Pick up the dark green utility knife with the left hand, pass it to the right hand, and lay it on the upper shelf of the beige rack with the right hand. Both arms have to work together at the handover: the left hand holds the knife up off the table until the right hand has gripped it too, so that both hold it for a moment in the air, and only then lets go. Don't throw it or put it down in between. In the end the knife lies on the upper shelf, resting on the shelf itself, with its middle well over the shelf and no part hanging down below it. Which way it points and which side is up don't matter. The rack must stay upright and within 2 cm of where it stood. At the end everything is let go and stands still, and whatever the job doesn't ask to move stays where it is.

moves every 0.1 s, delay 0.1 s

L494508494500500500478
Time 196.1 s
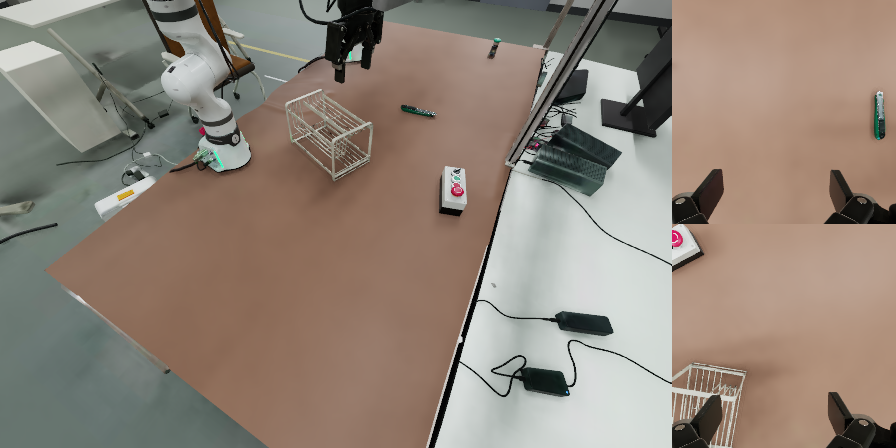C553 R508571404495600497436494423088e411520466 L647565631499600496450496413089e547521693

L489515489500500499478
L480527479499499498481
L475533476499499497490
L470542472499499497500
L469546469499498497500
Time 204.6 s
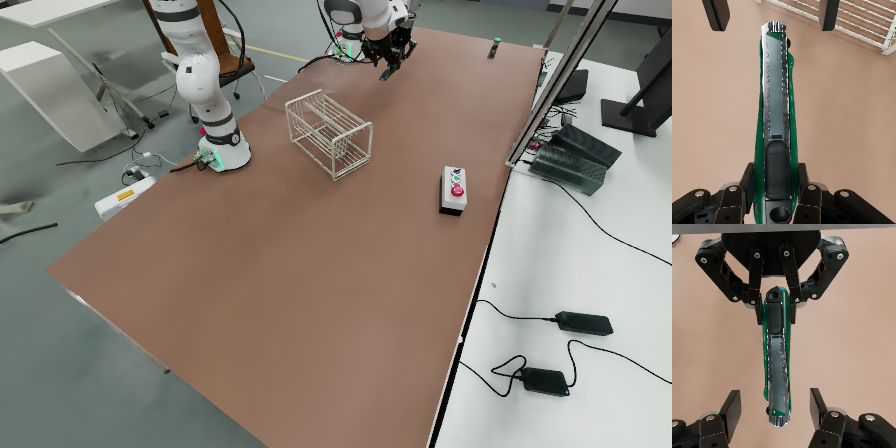C553 R545621524527583548587500451062e417521481 L558629547490598483413500549037e553530672

R507517510
R504510507
R503509506
R502505503
hold
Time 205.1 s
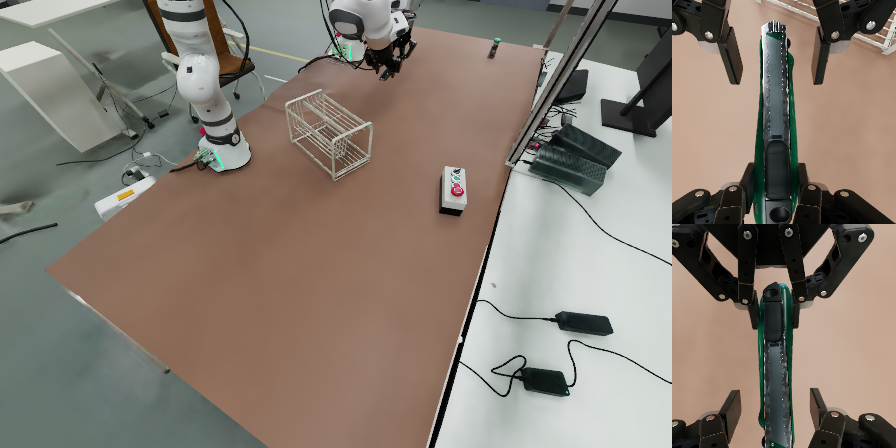C553 R548627528527583548587500451062e423523483 L558629547490598483413500549037e553530672

hold
hold
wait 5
R500500500500499500460
R500500500500499500460
R501500500501500500460
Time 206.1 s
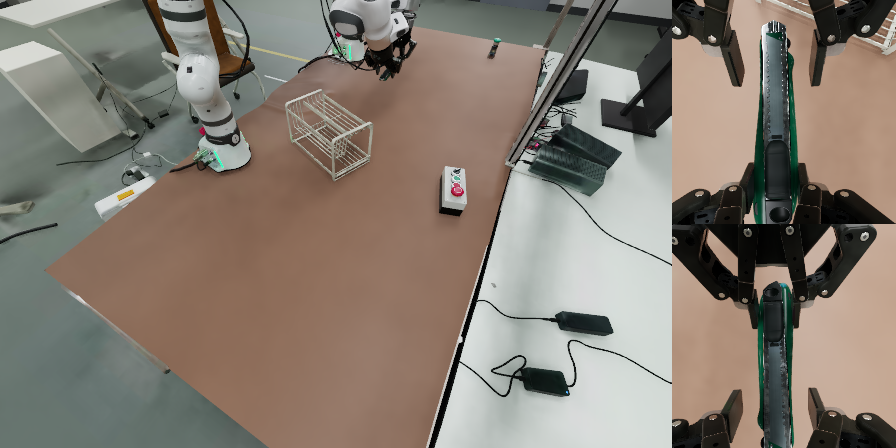C553 R548627528527583548587500451049e423523483 L558629547490598483413500549037e553530672

R501500500500500500460
R501500500500500500460
R501501500500500500468
R501501500500500500469
R501501500500500500469
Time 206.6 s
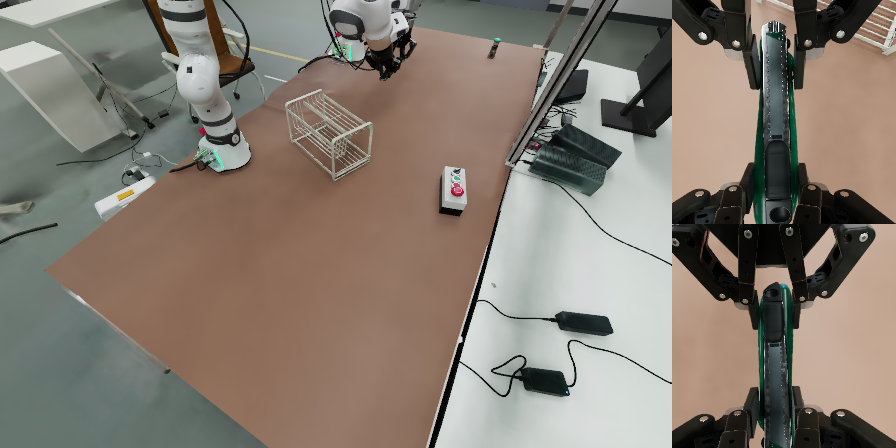C553 R548627528527583549587500451032e423523483 L558629547490598483413500549037e553530672

L500499500500500500540
L499499500500500500540
L499499500500500500540
L501499500500500500540
R493496492 L503490503500500500534
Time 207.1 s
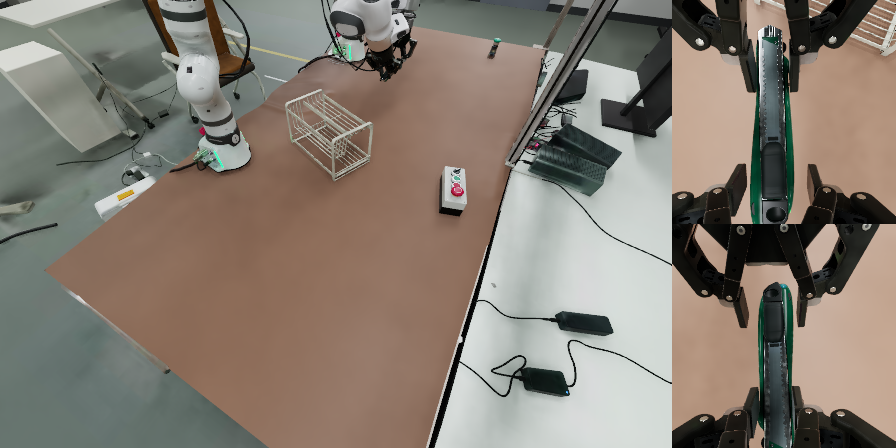C553 R548627528527583549587500451032e422523483 L558628546490598483413499549064e551529674

R487496483 L504480506500500500525
R477496475500510500490 L508468515500500499516
R473496476500519500490 L510463521500500499507
R470498482499528499490 L515465530
R472498486500533500490 L517468534
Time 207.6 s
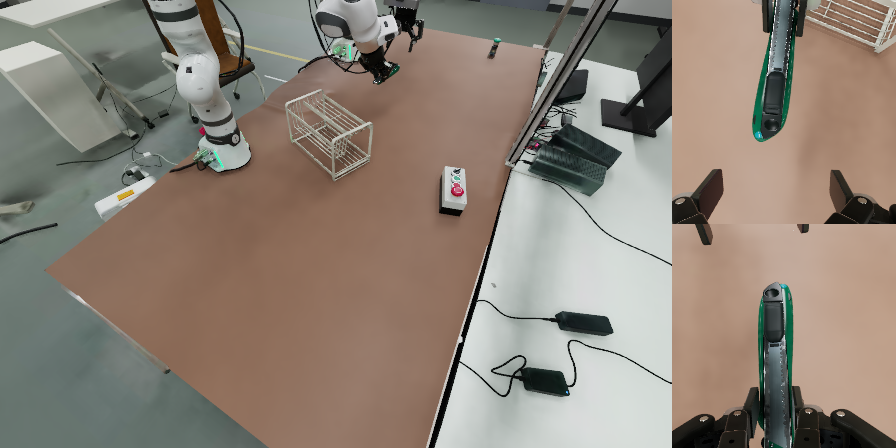C553 R538625517538583541572501431032e411519481 L563613554491598483413501549089e543524680

R474500486499534499490 L517476534
R478501489498528500490 L514480530
R484500492499520500490 L506491516
R486499492500519501490 L506495511
R488499493500517500490 L502500504
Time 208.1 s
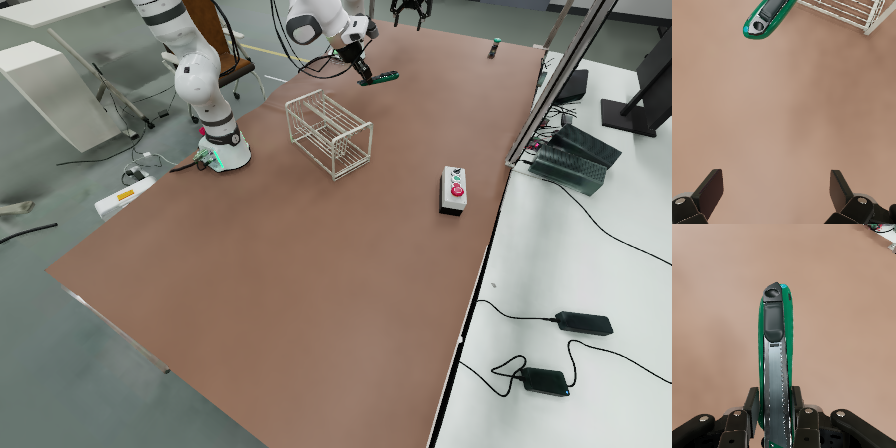C553 R529625512552583519532502405032e396518484 L569604566491598483413500549089e529520687

R480500493498524499490 L506496509
R475501491499531499490 L503496506
R470502487498538500490e451516558 L502498504
R466503487498540501490e447524564
R467503489498541501490e449531563
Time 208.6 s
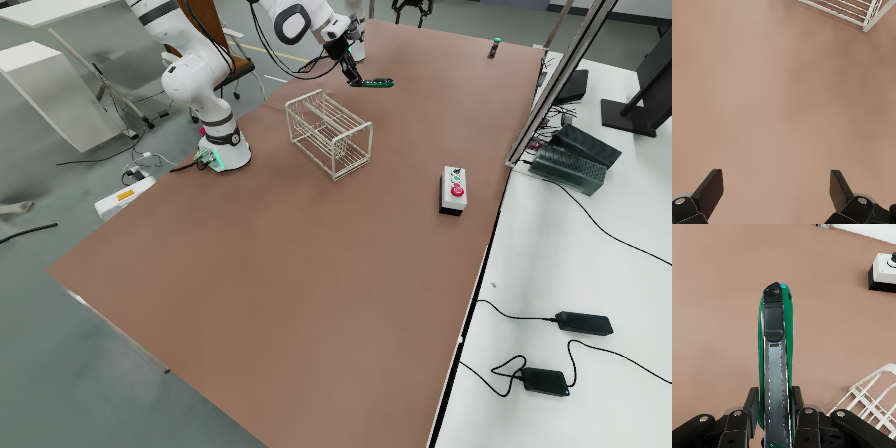C553 R518626508555583491481502402032e381522499 L570603569491598483413500549089e527519688

R469502491497538500490
R473502494499534500490
R474503493499534500490
R475504494500533500490
R477505496499528500490
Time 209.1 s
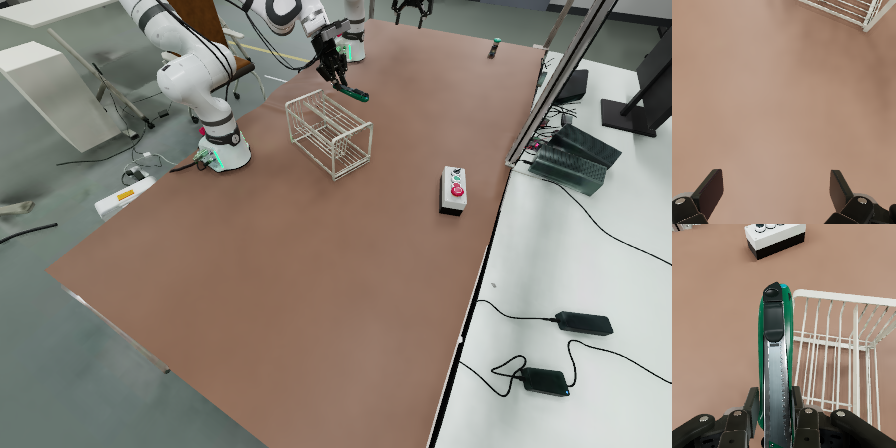C553 R501628504535583457422500437032e365537521 L570603568491598483413500549089e527519688

R478506497499523500490
R484509498500515500490
R488511499500509500490
R495507498500504500490
R498502497
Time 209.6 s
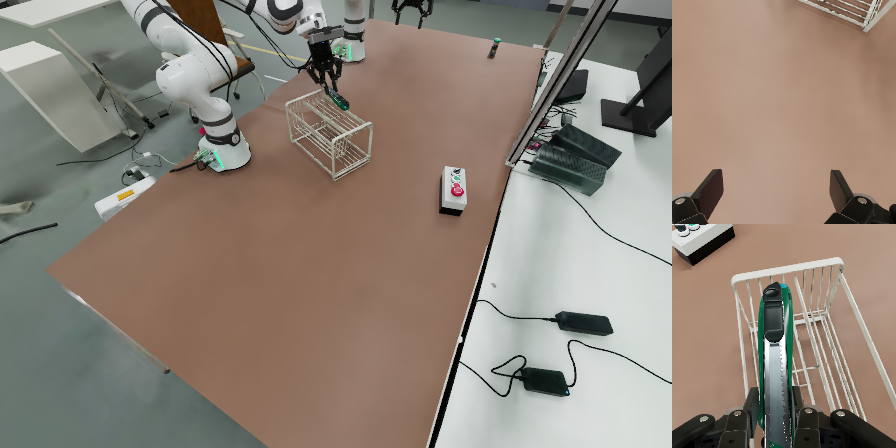C553 R495632504525583450411500454032e363542527 L570603568491598483413500549089e527519688

R501498499
hold
hold
hold
hold
hold
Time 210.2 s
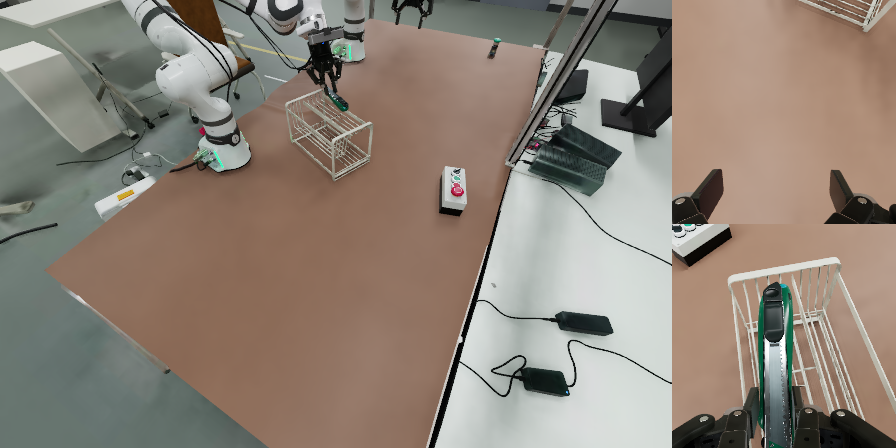C553 R495632503525583450411500455032e364542528 L570603568491598483413500549089e527519688

R499508497
R497517495
R498527496
R499531498
R500525500
R501518500
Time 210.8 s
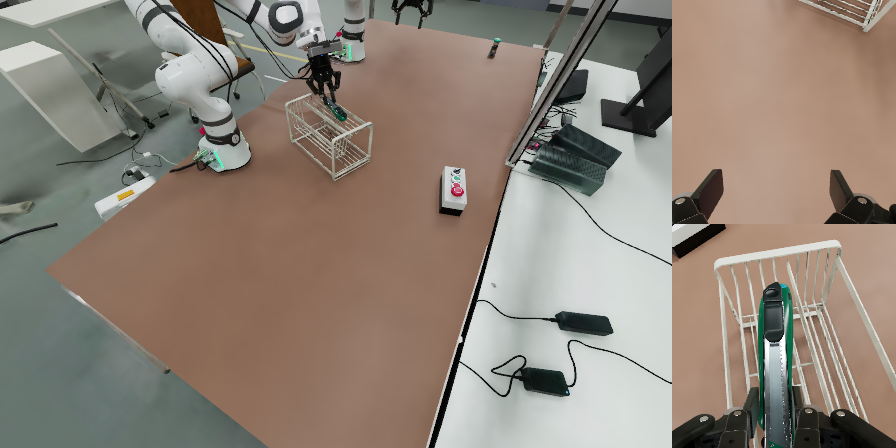C553 R494643501525583450411499455032e366542529 L570603568491598483413500549089e527519688

R501513501
R500512501
R500508501
R500503502
R500502502
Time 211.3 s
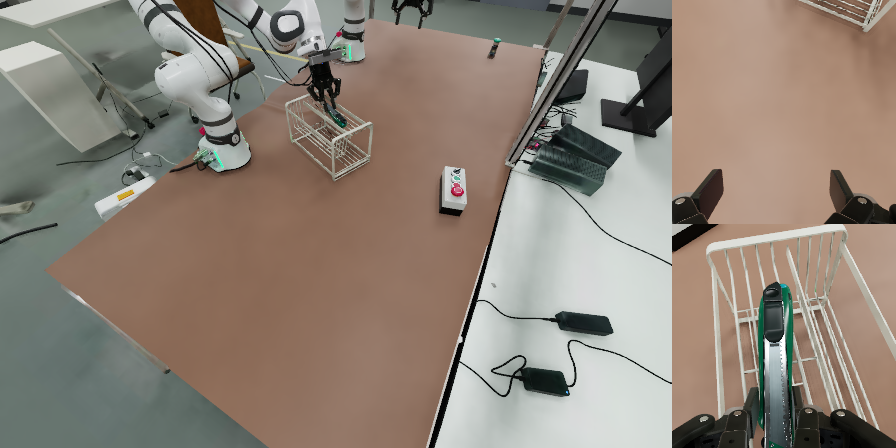C553 R494646501525583450411499455032e368542530 L570603568491598483413500549089e527519688

R500502502
R500502502
R500502502
R500502501
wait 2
R499501500500499500514
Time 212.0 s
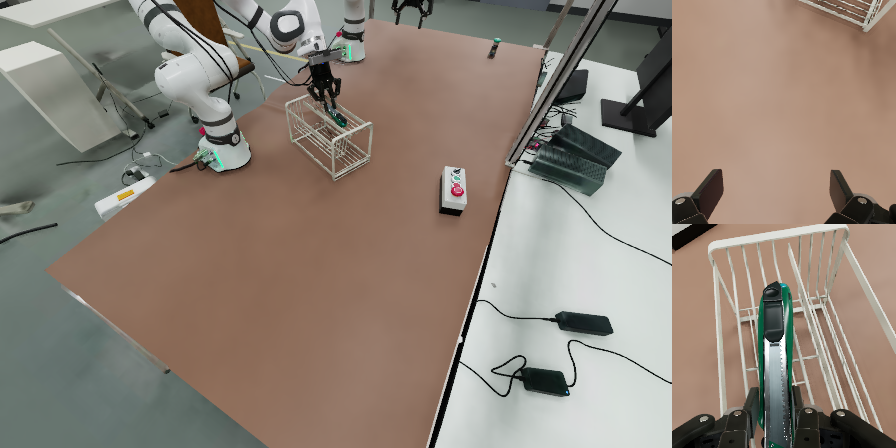C553 R494647501525583450411500454032e369542530 L570603568491598483413500549089e527519688

R499500500500499500514
R499500500500499500514
R500498500500500500508
R501488501
R500479501
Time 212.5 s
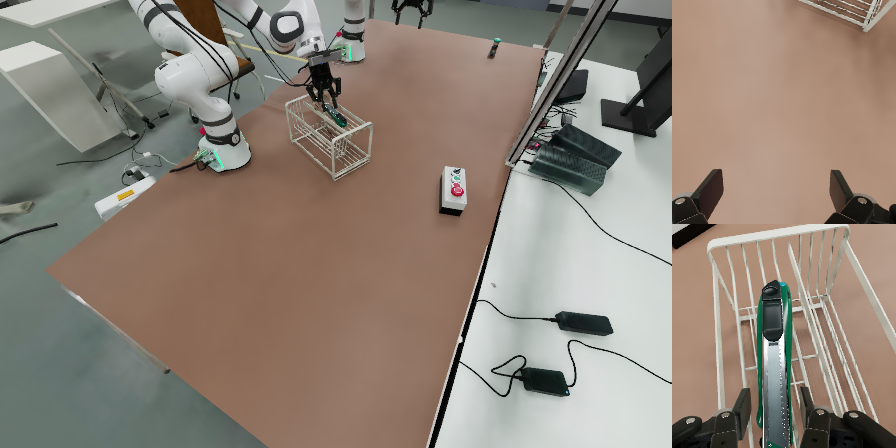C553 R494646502526583451411500454046e367542529 L570603568491598483413500549089e527519688

R497468504
R495464506
R493461509
R492461511
R492465512
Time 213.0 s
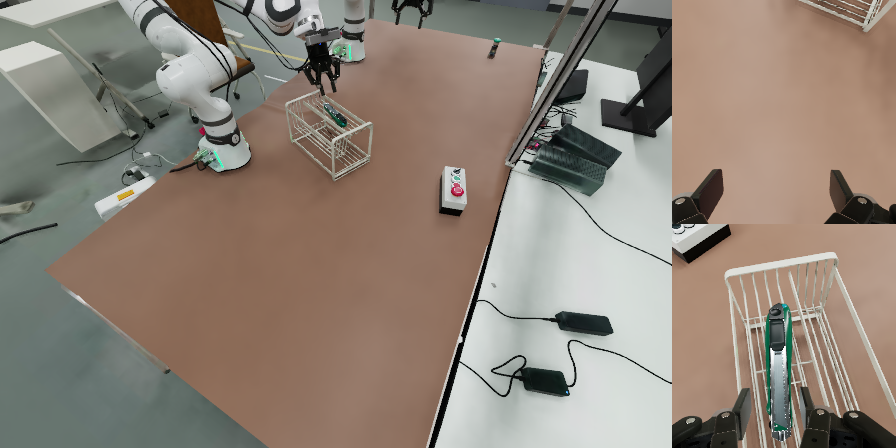C553 R492629506526583451411500454046e360543526 L570603568491598483413500549089e527519688

R492468513
R493477509
R494483507
R497492502
R499496500
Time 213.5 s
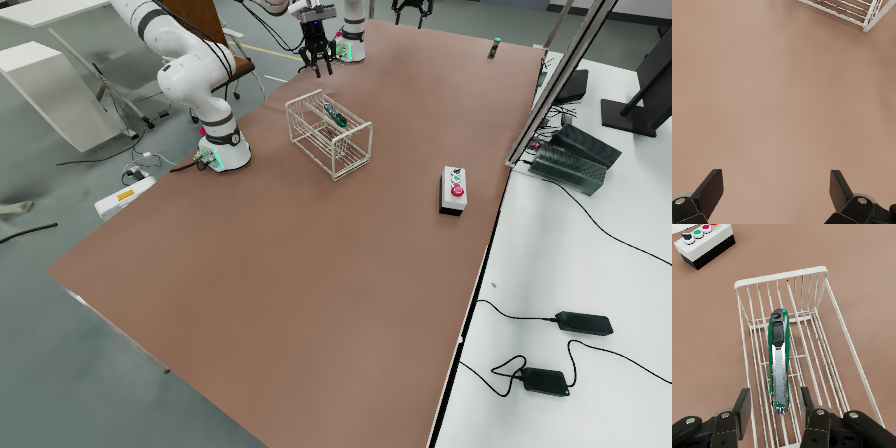C553 R489619511526583451411500454046e355544524 L570603568491598483413500549089e527519688

R500498498
R500498499
hold
hold
hold
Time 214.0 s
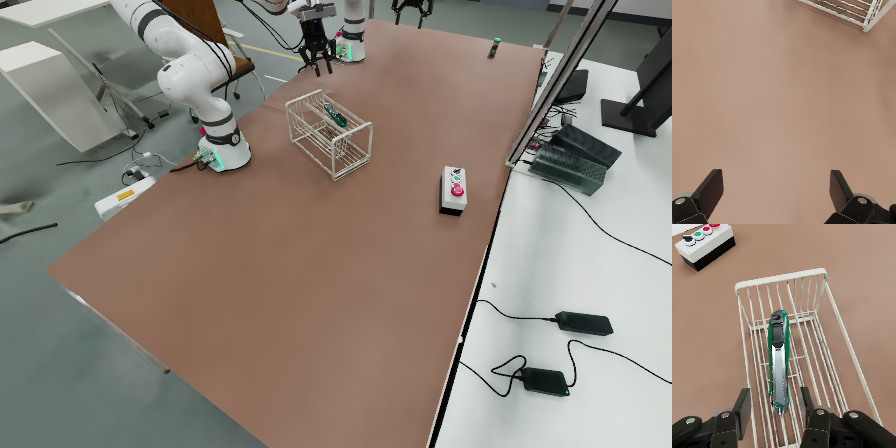C553 R489618510526583450411500454046e355545524 L570603568491598483413500549089e527519688

hold
hold
hold
hold
hold
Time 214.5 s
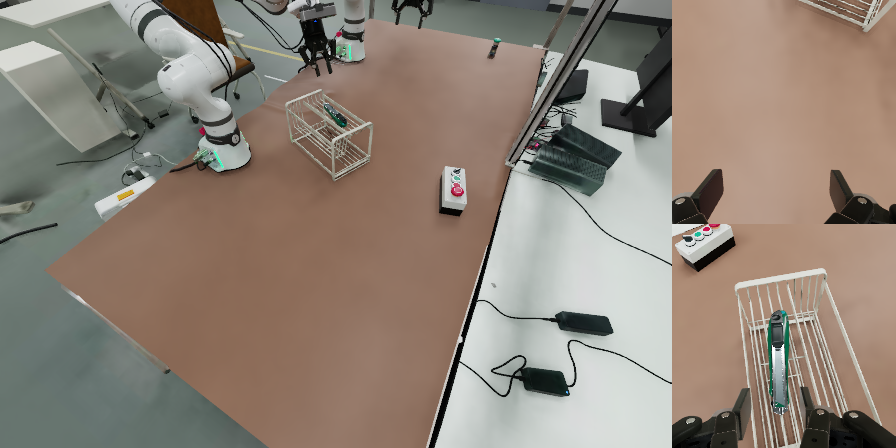C553 R489618510526583450411500454046e355545524 L570603568491598483413500549089e527519688

hold
hold
hold
hold
hold
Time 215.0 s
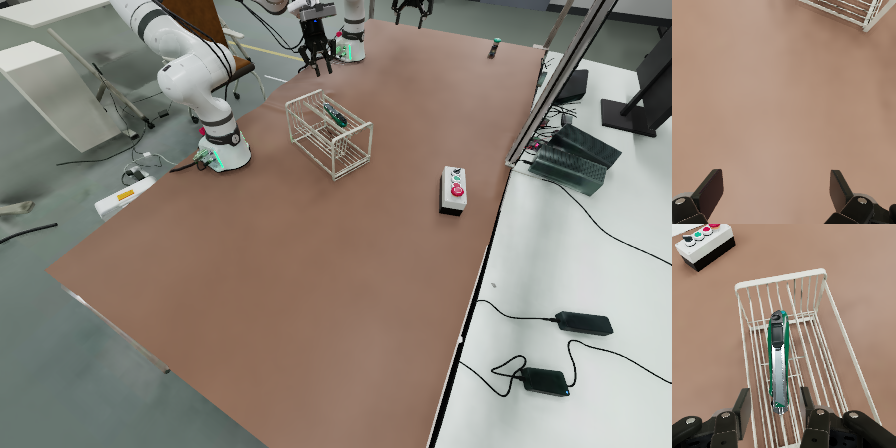C553 R489618510526583450411500454046e355545524 L570603568491598483413500549089e527519688

done
